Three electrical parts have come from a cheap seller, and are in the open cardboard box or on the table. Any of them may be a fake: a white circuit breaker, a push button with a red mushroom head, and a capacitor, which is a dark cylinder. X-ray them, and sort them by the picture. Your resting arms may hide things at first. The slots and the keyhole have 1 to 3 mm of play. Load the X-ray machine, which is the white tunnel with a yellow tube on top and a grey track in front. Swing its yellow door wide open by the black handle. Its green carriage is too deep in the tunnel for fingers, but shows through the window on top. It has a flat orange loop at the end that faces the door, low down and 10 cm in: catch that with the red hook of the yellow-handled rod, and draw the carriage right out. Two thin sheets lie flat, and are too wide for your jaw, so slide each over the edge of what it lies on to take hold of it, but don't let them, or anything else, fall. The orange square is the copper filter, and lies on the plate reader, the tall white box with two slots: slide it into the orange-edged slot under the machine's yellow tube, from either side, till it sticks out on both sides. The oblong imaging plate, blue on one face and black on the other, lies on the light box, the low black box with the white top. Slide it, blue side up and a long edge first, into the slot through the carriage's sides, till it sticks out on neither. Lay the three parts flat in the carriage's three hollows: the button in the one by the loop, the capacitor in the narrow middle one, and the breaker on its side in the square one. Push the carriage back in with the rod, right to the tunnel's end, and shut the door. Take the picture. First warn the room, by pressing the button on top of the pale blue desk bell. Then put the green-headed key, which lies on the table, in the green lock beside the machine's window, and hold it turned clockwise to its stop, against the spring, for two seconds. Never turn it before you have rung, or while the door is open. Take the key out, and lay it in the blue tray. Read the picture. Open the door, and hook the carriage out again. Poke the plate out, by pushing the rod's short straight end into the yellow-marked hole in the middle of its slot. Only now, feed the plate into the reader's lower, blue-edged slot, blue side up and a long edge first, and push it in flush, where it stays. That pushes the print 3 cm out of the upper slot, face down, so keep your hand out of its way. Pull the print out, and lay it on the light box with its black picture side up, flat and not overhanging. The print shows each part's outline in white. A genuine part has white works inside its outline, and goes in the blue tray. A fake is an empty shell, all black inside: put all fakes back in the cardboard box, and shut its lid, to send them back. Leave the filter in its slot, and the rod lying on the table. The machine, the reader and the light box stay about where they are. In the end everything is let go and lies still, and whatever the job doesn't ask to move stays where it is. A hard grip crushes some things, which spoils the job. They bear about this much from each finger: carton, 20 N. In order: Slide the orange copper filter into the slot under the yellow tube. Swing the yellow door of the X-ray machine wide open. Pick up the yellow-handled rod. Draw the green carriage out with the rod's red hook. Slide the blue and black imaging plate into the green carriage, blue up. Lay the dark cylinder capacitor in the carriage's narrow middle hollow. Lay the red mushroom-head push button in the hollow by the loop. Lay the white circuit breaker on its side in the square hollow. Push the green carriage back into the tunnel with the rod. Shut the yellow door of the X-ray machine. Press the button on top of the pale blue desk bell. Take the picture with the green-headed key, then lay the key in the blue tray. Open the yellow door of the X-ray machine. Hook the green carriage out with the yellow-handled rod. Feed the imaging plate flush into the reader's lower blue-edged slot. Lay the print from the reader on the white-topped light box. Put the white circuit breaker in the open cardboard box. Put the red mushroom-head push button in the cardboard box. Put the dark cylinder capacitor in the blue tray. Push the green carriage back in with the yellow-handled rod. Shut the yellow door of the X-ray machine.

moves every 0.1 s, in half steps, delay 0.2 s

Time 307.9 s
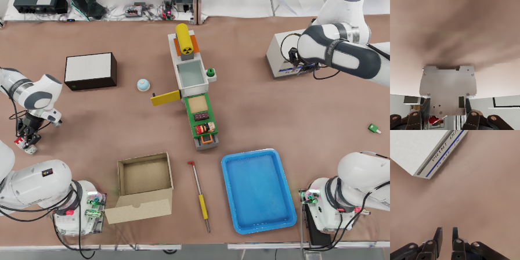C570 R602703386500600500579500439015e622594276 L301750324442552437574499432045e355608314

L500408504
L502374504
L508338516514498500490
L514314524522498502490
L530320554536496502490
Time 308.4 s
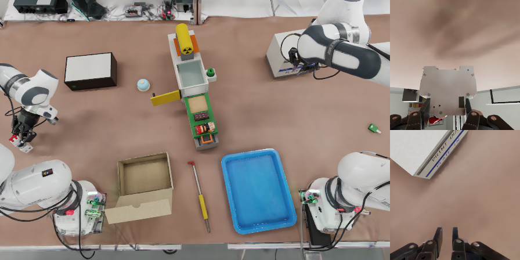C570 R602703386500600500579500439015e622594276 L300738325444551435575498434045e359604306

L542334580546492504490
L567378614554490506490
L585416641556488506490
L615454651556486506490
L635482649556482504490
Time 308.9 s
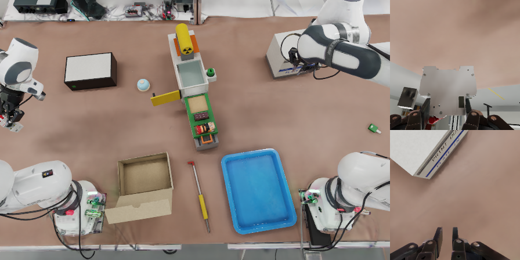C570 R602703386500600500579500439015e622594276 L308712342447566447578515440045e368595288

L659496631554480502490
L671500617554480500490
L681500597554480498490
L690496583554480494490
L694492561554480492490
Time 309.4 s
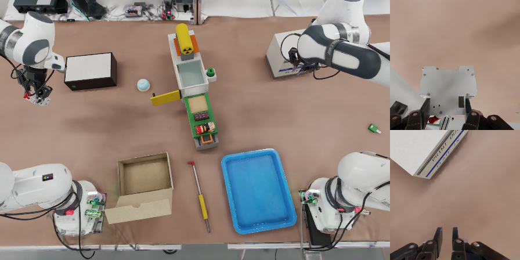C570 R602703386500600500579500439015e622594276 L340710364452580465584531455045e373594285

L696486545554480490490
L698480525554480490490
L698480511554480488490
L696482497554480486490
L694482489552480486490
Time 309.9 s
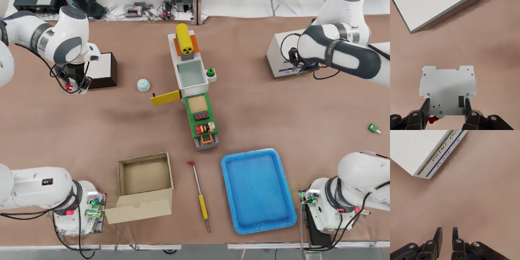C570 R602703386500600500579500439015e622594276 L380711373461591484590534474045e379593282

L692484485552480484490
L692484485552480482490
L694484485550480478490
L696484485548480476490
L696484487546478474490
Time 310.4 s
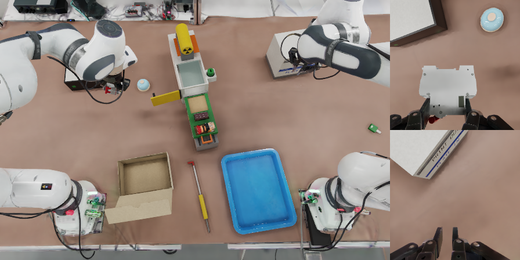C570 R602703386500600500579500439015e622594276 L421710370471596506595529491045e383593274

L698484489546478472490
L698488495544478472490
L704492501544480470490
L710502507538480468490
L714512509534482464490
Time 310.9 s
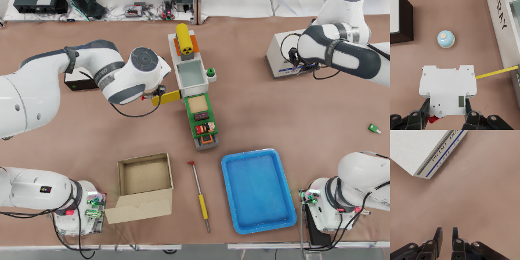C570 R602703386500600500579500439015e622594276 L457708363483594530598516508045e388594275

L710532513530482462490
L708550517526482462490
L678582523518484466490
L648606531512486472490
L598616541506490480490
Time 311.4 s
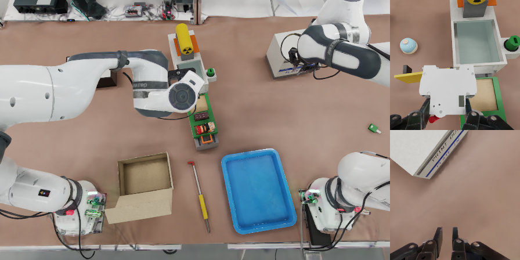C570 R602703386500600500579500439015e622594276 L492713361495587549598495517045e395599292

L562614548504492486490
L536582544504494490490
L526548538504496490490
L524512528506496490490
L526488522506498488490
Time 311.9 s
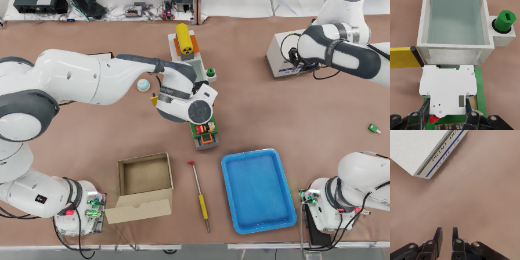C570 R602703386500600500579500439015e622594276 L501735365497587549597491521045e404610309

L526480516508498488490
L524480514508498490490
L520482514508498490490
L518484514506498490490
L514486512504500492490
